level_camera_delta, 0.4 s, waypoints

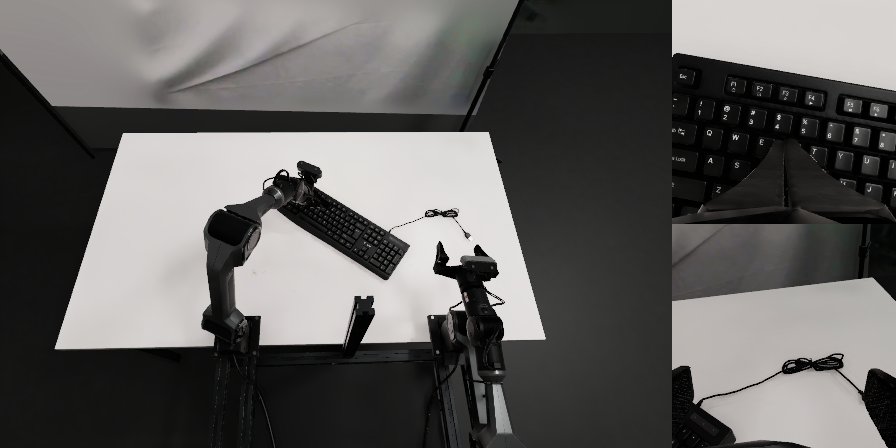R 344 873 375, -3 27 96, 99 13 -1, 100. L -60 1005 605, 19 90 40, 90 0 -43, 0. Camera 1073, 2 89 45, 100 -2 0

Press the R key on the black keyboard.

L502501499500500500500
